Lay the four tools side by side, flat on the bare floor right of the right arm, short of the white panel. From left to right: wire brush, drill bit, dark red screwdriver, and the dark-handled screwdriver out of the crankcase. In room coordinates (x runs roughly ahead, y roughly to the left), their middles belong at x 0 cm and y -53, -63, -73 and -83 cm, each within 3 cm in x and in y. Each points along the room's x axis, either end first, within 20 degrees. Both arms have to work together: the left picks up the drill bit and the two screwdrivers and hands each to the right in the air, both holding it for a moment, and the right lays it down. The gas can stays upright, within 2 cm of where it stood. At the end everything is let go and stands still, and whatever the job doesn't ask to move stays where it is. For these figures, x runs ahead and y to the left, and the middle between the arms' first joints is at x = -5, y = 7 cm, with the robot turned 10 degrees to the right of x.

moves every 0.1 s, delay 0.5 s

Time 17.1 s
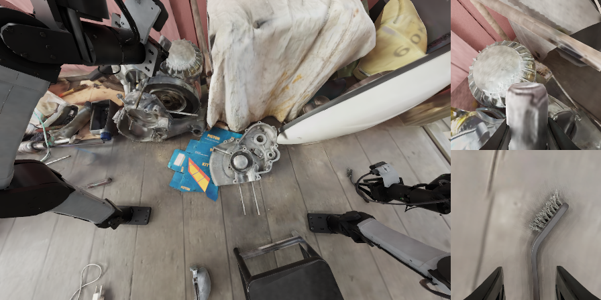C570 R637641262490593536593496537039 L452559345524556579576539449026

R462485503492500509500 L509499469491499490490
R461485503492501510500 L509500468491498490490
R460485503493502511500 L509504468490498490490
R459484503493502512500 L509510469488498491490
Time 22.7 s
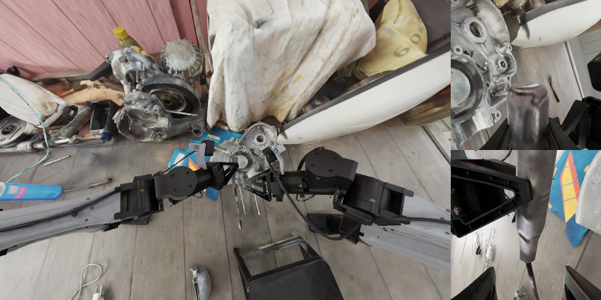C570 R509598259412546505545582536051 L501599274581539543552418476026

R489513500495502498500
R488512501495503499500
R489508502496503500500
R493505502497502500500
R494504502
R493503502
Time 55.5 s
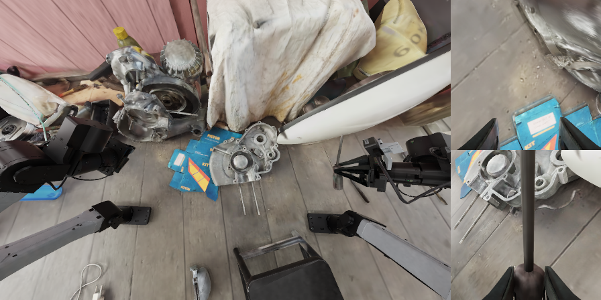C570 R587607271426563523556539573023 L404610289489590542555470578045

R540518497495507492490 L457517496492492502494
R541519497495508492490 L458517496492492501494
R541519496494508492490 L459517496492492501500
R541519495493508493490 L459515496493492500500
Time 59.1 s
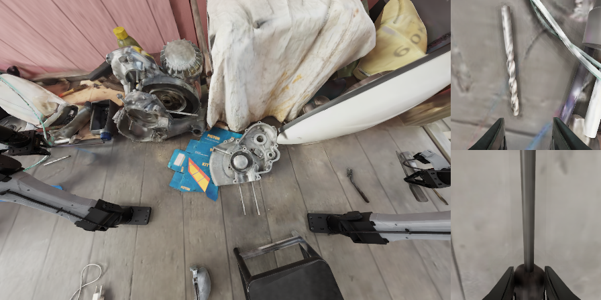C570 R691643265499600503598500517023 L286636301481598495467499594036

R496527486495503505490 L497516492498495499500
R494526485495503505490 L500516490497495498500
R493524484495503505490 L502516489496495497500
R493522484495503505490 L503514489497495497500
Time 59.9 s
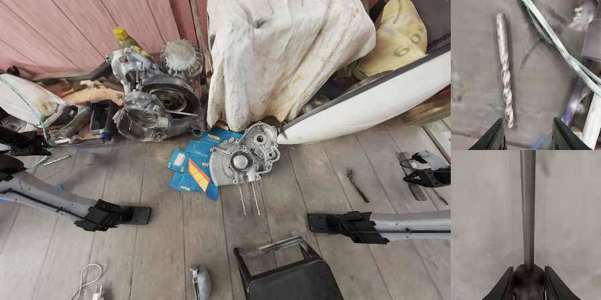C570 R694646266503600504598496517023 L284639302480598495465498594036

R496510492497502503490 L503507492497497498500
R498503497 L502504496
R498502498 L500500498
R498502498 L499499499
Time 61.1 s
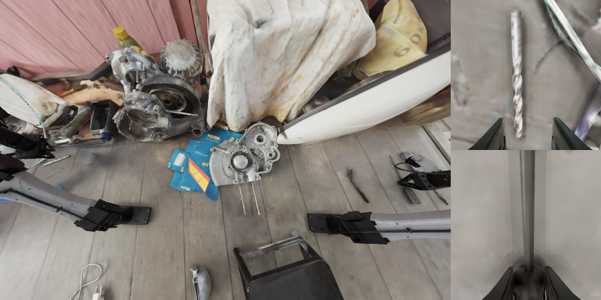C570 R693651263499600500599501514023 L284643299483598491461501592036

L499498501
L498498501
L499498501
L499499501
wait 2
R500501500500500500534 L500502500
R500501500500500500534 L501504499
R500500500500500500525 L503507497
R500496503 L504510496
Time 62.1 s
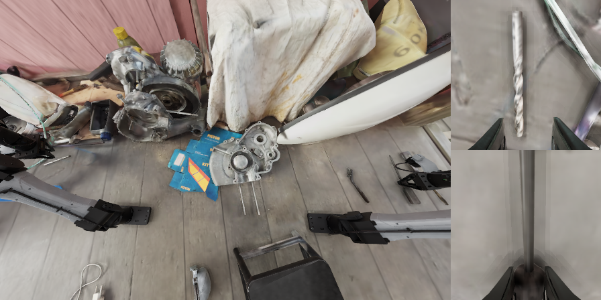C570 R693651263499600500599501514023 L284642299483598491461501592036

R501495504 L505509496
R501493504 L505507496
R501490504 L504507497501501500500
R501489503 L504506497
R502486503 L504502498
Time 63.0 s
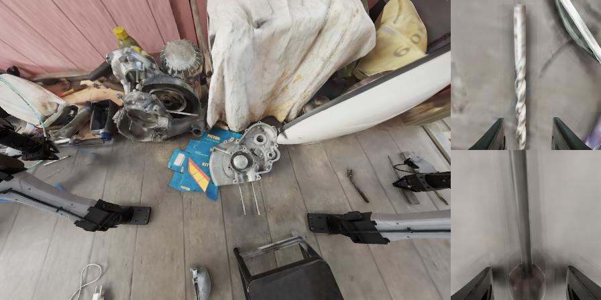C570 R692652261497600498599503513055 L285647298483598491461502592036

R510474507503499495500 L503500500
R511473507503499494500 L503502499
R510474507503499494500 L504502499
R509473506503499494500 L504502499
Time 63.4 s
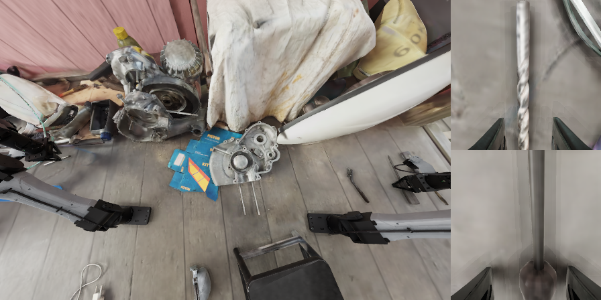C570 R690652260494600497599506513055 L285649298483598490461502592036

R510471507503499493500 L504502499
R510470507503499493500 L503501499
R510470507503499493500 L503501499
R510470507503499493500 L503502500
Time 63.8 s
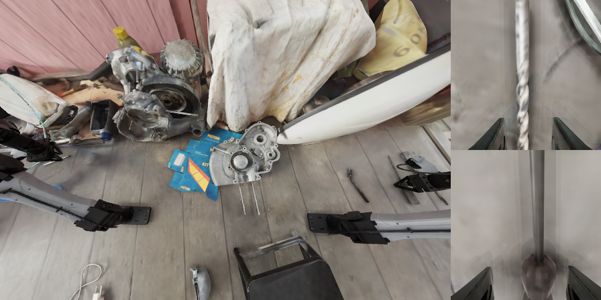C570 R690650260493600497599507513055 L285650298483598491461502592036

R510470507503499493500 L504503499
R510469506503499493500 L504504499
R510470506504499493500 L505504499
R510470506504499493500 L504505499
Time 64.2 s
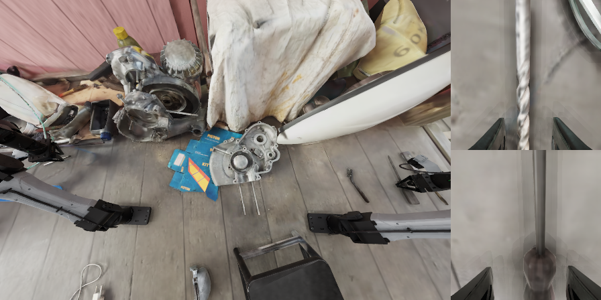C570 R690648260493600496599508513055 L285651298483598491461502592036

R509469507503499493500 L505507499
R509472507503499493500 L505506499
R509474506503499493500 L505506499
R500500500500500500500 L500500500500500500500
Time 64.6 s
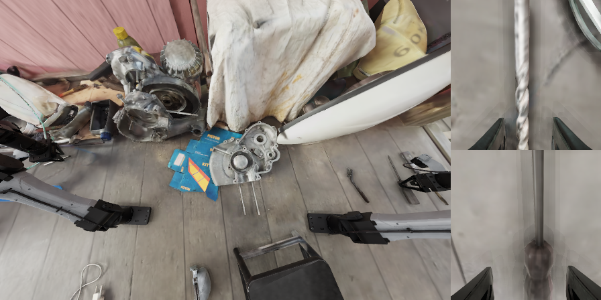C570 R690645260493600496599508513055 L285652298483598491460501592036

R500500500
hold
hold
L500500500500500500465
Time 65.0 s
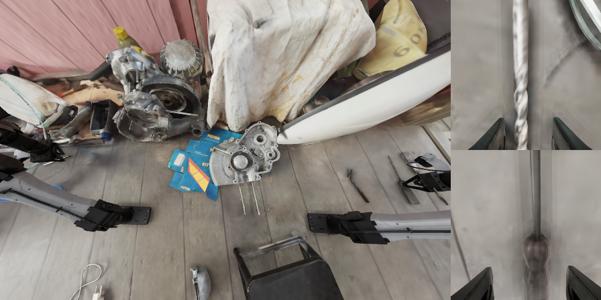C570 R691643261493600497599508513055 L285652298482598491460501592036

L500500500500500500465
L500500500500500500489
L500500500500500500495
L500500500500500500495
L500500500500500500495
hold
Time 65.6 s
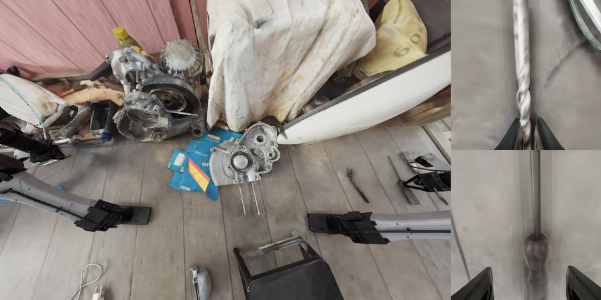C570 R691643261493600497599508513055 L285652298482598491460501592010

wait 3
R498493500 L500490500
R495486501 L501480500
R487482502501500501500 L505468501501502501495
R483479504502500501500 L510459501502504502495
R476476506503500500500 L520455500503508503495
R468476508504500501500 L527450502504511505495
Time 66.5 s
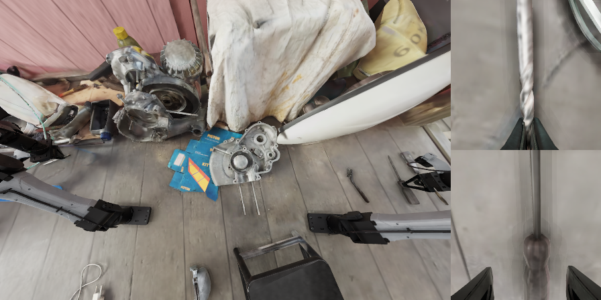C570 R691643260493600496599508513055 L285652298482598491460501592007

R464478509505500502500 L536455499504513504495
R463480510505501503500 L541465501503515502495
R463482510506501503500 L544473501502516501495
R463482511506501503500 L544476501503516501495
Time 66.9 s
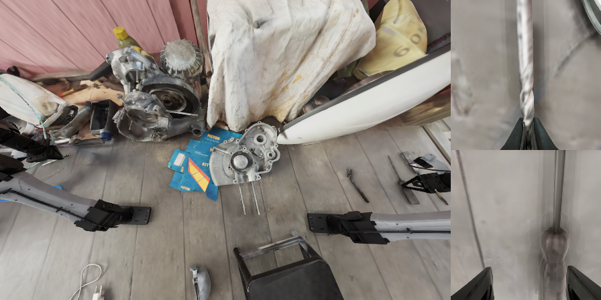C570 R686641259488599494598512512055 L287648296485598489461504592007

R462482510506501504500 L545476501504516501495
R462483510505501504500 L545476501504516502495
R462484510505501504500 L545478501504516502495
R461484510505500504500 L546480501504515502495
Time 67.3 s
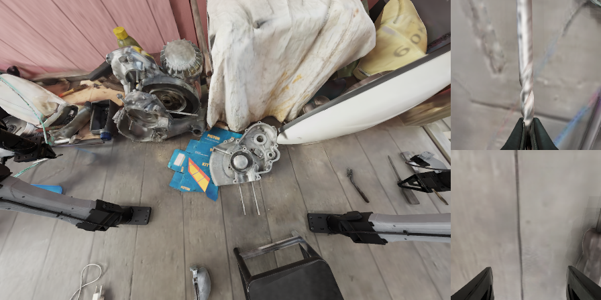C570 R676637260485599495598516513055 L297637294482598492470502596007

R461484509506501504500 L546482500504515501495
R461484509506501504500 L546483500504514501495
R461484508506501505500 L546484500504514501495
R461485509505501505500 L548486499504513501495
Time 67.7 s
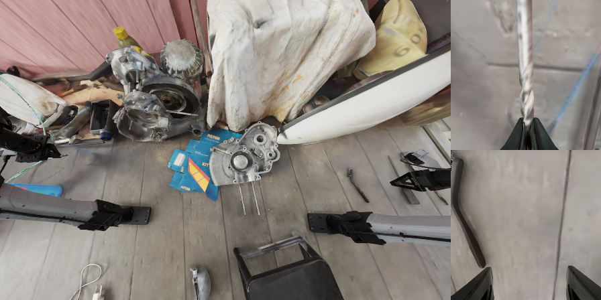C570 R664633261480598497597520513055 L310631293481598495484501599007

R461486508505501505500 L549487498504513501495
R461486508505501505500 L549488497504512500495
R460485508505501505500 L549490496504511500495
R460485508505501505500 L549491495503511500495
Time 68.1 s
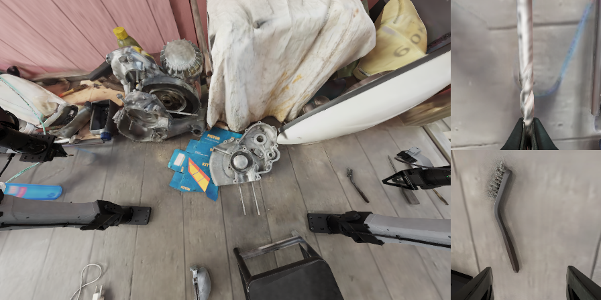C570 R653630263475597499596525514055 L323626292479598500498499600007

R460486507505502506495 L549493494503510500495
R460486507505502506495 L547493494504509500495
R460486506505502506495 L547494492504508500495
R459486506505501507500 L546494491504507500495
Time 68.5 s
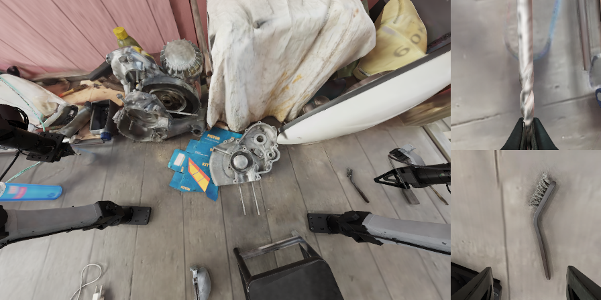C570 R642627264470596501594529515055 L337621293476597507511496599007

R459486506505502507500 L545495491504506500495
R459487506504502507500 L544496490504506500495
R459486505504502507500 L543497490504506501495
R459486504504502508500 L542497489504506501495
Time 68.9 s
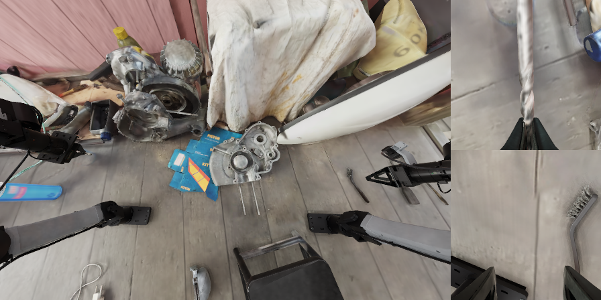C570 R630623265466594502593533517050 L352618292477596513524493597007

R459486504504502508495 L541497489505505501495
R459486503504502508495 L540498488505505500495
R458486503503502509500 L539499487505504500495
R458486502503502509500 L538499487505504500495
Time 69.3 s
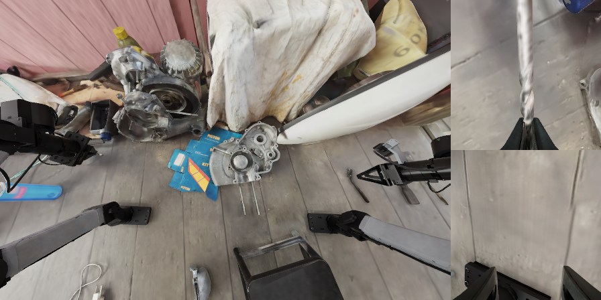C570 R619620267462592504591537519049 L367615291479596520535489593007

R458486502502502509500 L538499487506504500495
R459485502502503509500 L537499488506504500495
R459485502502503509495 L536499487506504499495
R460486502503503509495 L535500488507505499495
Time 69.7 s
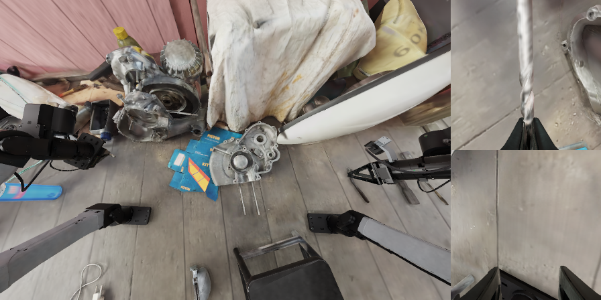C570 R607617268457590506589541521044 L382613290482594527546484587007

R460486501502503509500 L535499488507505499495
R460485500502503510500 L535498488508505499495
R460485499501503510500 L535498490508505498495
R460485498500502510500 L536498492509506497495
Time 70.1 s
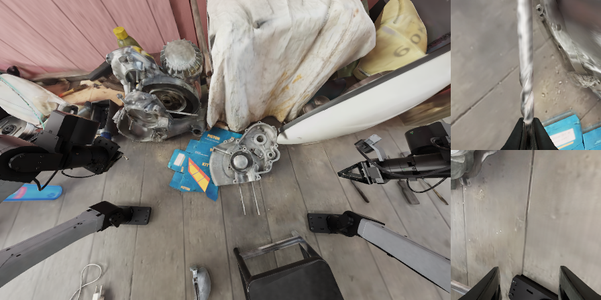C570 R595613268452588506586546523043 L397612287486593535555479581007

R460485498500502510500 L537497493509506496495
R460485497500502510500 L537496492509507496495
R461485496500502510500 L538495493509507496495
R462485495499502509500 L539493493510508495495
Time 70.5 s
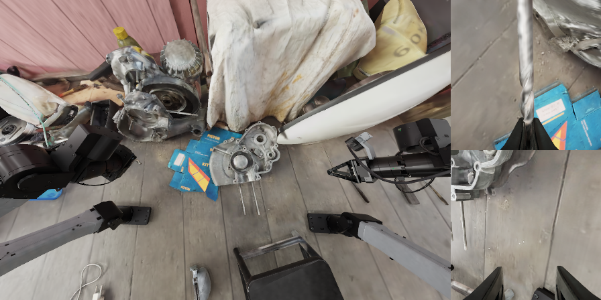C570 R584610269447585508583549525040 L411611284491591541564473572007

R462486495498502509500 L540491493510509494495
R463486494498502509500 L540489493511509494495
R464485494498502509500 L540489493510510494495
R465485494498502508500 L540489493510510493495
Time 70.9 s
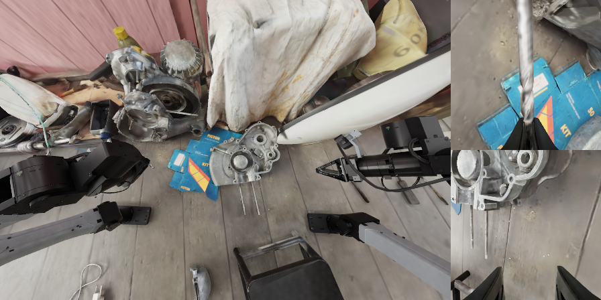C570 R572607270442581510580554528040 L424610280499588548571466562007

R465486495499502508500 L540489493510511493495
R465486496499502507500 L541489492510511493495
R466488497499501506500 L541489491510512494495
R467489498499501505500 L540488490510513494495
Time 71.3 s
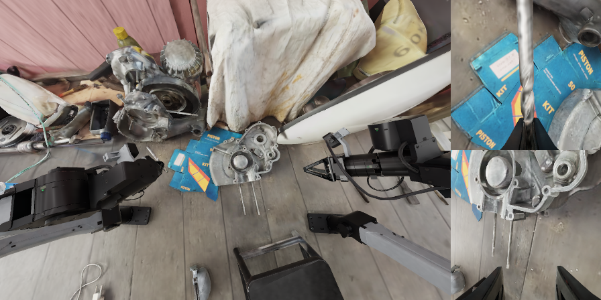C570 R559604271436576511575559529040 L438610277510583555576458550007

R466488500499501506500 L540488489510514494495
R465485501500501506500 L540488489510515494495
R464483502501501507500 L540490488509515495495
R464481503502501507500 L539492488509516496495
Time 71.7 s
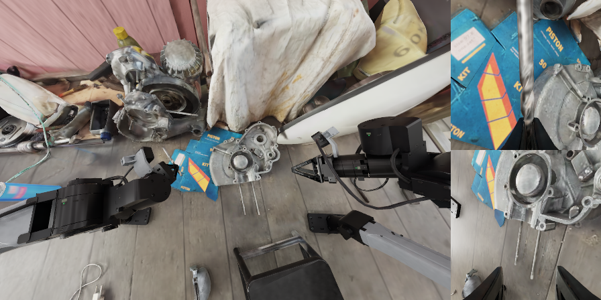C570 R547600270430571511570565531040 L452609274523577559577448537007

R464480503502501507500 L539492487509516496495
R464480502502500507500 L539492486509516496495
R463480503502500507500 L539494484508517496495
R464481502502500507500 L539494483508517496495
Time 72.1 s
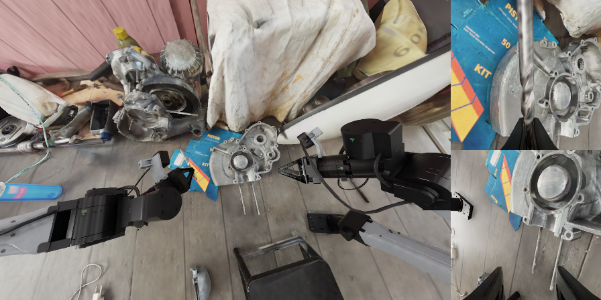C570 R536599269427567509566568531040 L467607271539569561576438522007

R474483502502500506500 L527495486506514498495
R478484502501500505500 L523496486505513498495
R478484503502500505500 L523494487504512497495
R476483502503499506500 L524495486504512497495
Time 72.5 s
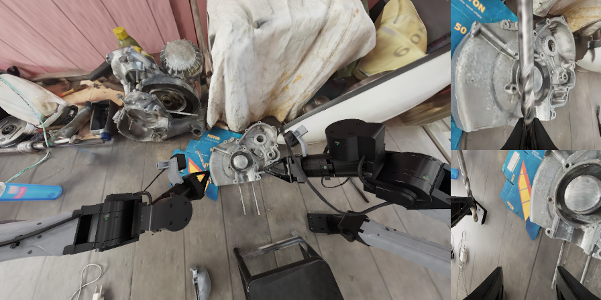C570 R525596270423563509562572533040 L481605268552560560572431506007

R479485501503500505500 L521496486503511498495
R483487501502500505500 L519494486503510497495
R485487502502500504500 L517491487502509496495
R487489502502500504500 L515491488502509497495
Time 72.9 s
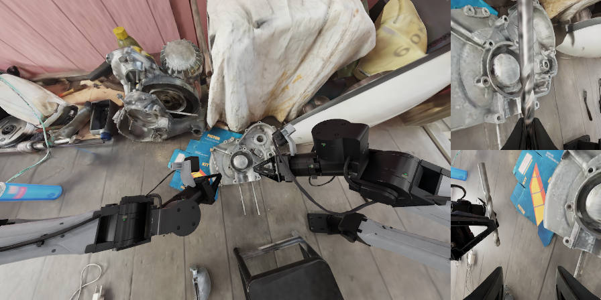C570 R517595270420560508559574533040 L490604266561554558569428494007

R487489501503500504500 L514491489502508497495
R487489501503499503500 L515490489502508496495
R487491501503499503500 L515490489502508496495
R488490501503500503500 L512490489502507497495
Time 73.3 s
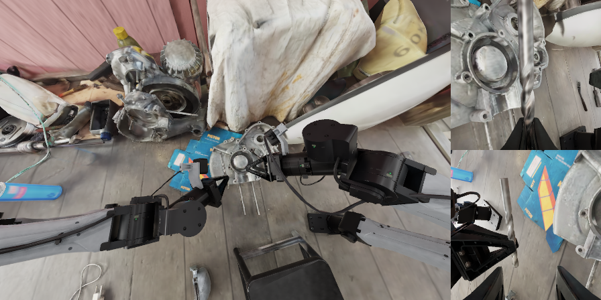C570 R512595270419558508557575533040 L495605264566552554567427488007

R491488501503500503500 L509490490501506497495
R493487501503500503500 L508489491501505497495
R494487501503500503500 L507489491501505497495
R494486501503499503500 L507490492501504497495
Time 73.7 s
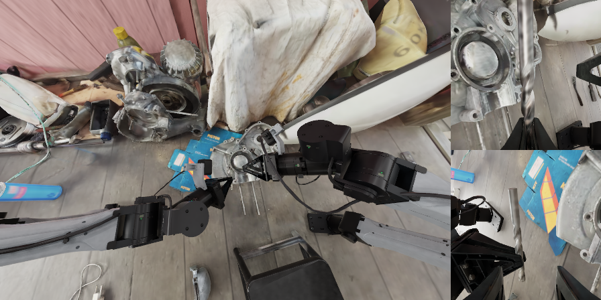C570 R510595271419558508557575533040 L498605263569550552565426484007

R493486500503499504500 L506490492501504497495
R495489500502499503500 L505492493501503498495
R497494500 L502494496
R499497500 L501496498
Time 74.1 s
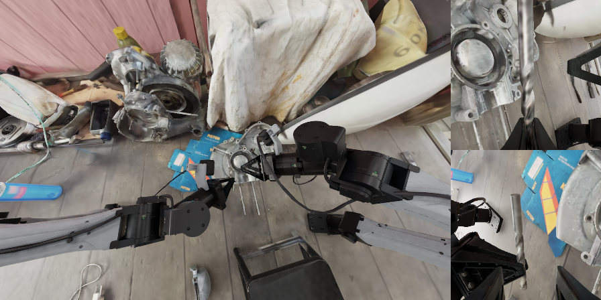C570 R509596271419558508557575533040 L499605263570550551565426483007

L500497500
L500497500
L499498500
L499498500
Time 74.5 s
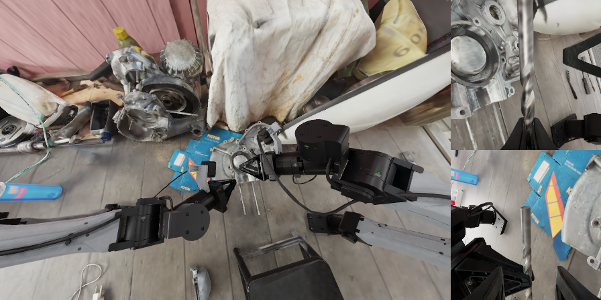C570 R507593271417556509555576535040 L501604261572548549563425480007

L499498500
L499498500
hold
L499498500
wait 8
R497503500
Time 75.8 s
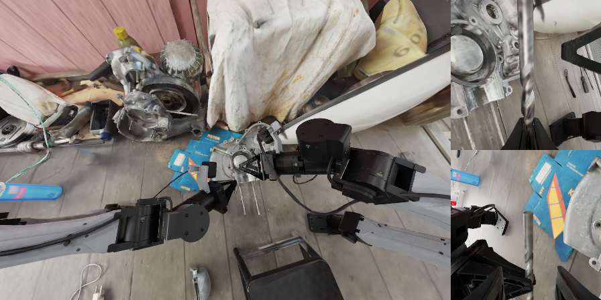C570 R507592271417555509555576535040 L501603261573547549563425480007

R495506501
R491508502
R490510502501500500500
R489511502
R490511502
R494511502
R495509502
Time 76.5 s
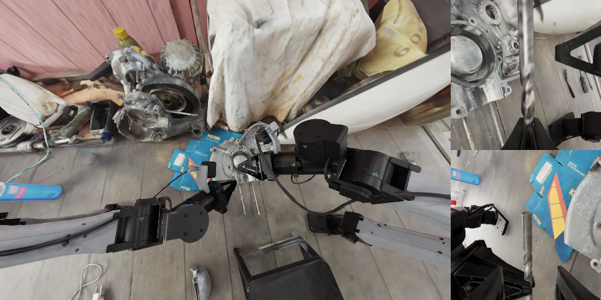C570 R506593271417555508554576536040 L501603261573547549562424480007

R495507502
R494507502
R495506501
R495505502
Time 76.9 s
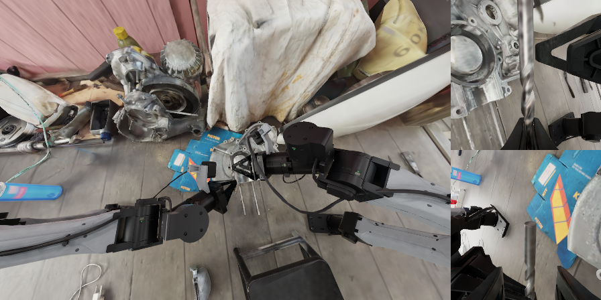C570 R502596272417554508553576537040 L501603261573547549562424480007

R495504502
R496503502500501500480
R498502502500501500480
R499500502500501500490
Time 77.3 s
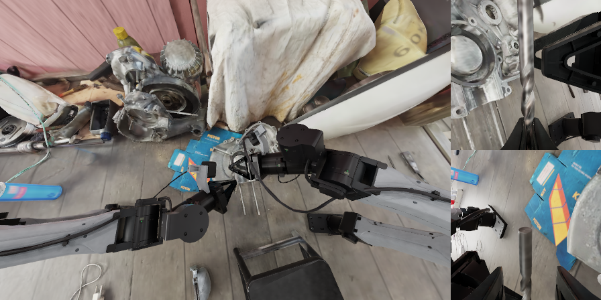C570 R500598272417555508554576537040 L501603261573547549562424480007

hold
hold
hold
R500498501500501500480
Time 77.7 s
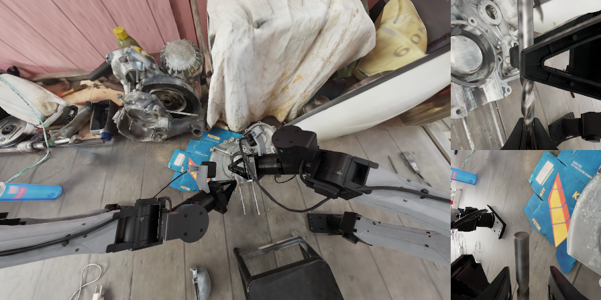C570 R499599272417555508554576537025 L501603261573547549562424480007

R500498501501501500480
R503502503500501499492
R502502503500501499492
R502502502500501499492
R502502502
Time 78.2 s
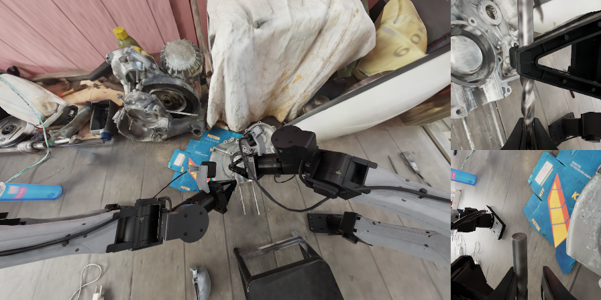C570 R498599272417555508554576536014 L501603261573547549562424480007

R502502502
R502502502
R502502501
R501502500
R501502500
R501502500
R501502501
R501502501
hold
L500501500500501500534
L500501500500501500534
L500501500500501501521
R497496497 L500502500
R497496496500498502492 L500503500
R498497497500498502492 L500502500
R498497498 L498501497
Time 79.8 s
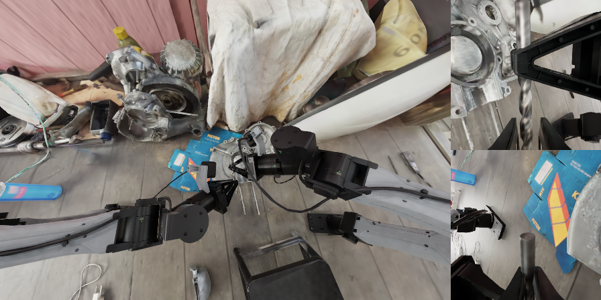C570 R499600272418556509556575536009 L501602261573547549562424480028

R499498498 L495499495
R506499498 L490496494
R514499499 L487494492
R525499500 L484495490
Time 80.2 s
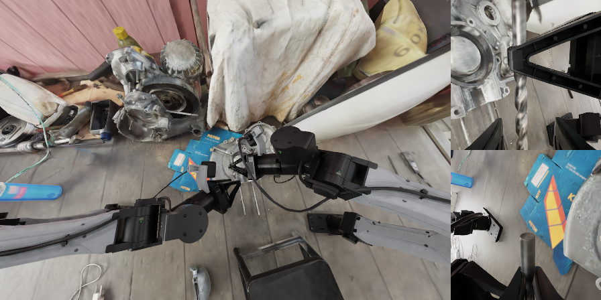C570 R499600273418557510556575535009 L501602261574547549562424480039

R534493501501500500492 L482498489
R541487498502501499492 L481499491
R543487495503502497492 L480498492
R544491494503502495492 L480498493500497501500
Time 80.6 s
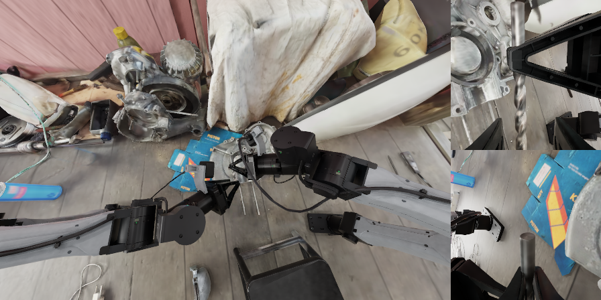C570 R499601272418557509556575536009 L500600260574547549561424479039

R544494494504503494492 L479498493499497500500
R544496496504503493492 L479499494499496500500
R545497497504504492492 L479500494499496501500
R545498499504504492492 L480500494500497501500
